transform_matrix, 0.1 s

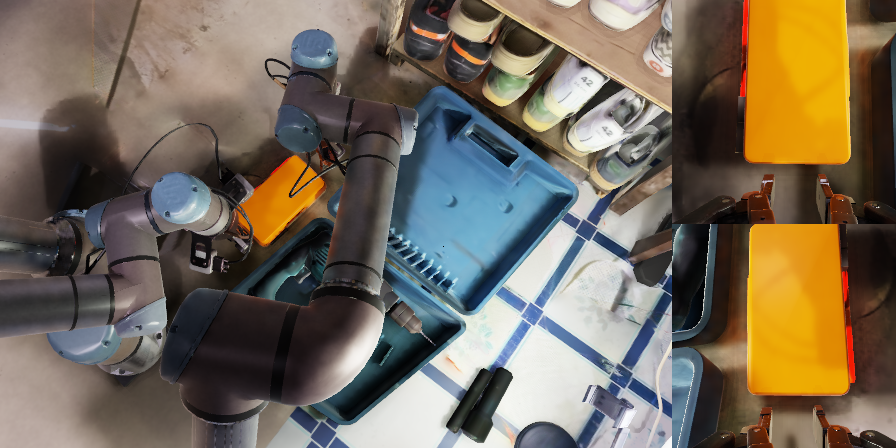R 532 246 69, -14 -13 -98, 2 99 -14, 37. L 300 250 63, 14 -1 -99, -3 -100 1, 37. Camera 232 -101 1129, 20 20 -96, 70 -71 0
right matrix: -0.989 0.022 -0.144 0.532 0.042 0.990 -0.132 0.246 0.140 -0.137 -0.981 0.069; gripper: 0.037
left matrix: 0.990 -0.027 0.138 0.300 -0.026 -1.000 -0.009 0.250 0.139 0.006 -0.990 0.063; gripper: 0.037

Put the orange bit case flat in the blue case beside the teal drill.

right matrix: -0.990 0.022 -0.141 0.533 0.040 0.990 -0.132 0.247 0.137 -0.136 -0.981 0.050
left matrix: 0.990 -0.026 0.141 0.298 -0.025 -1.000 -0.009 0.251 0.141 0.005 -0.990 0.044
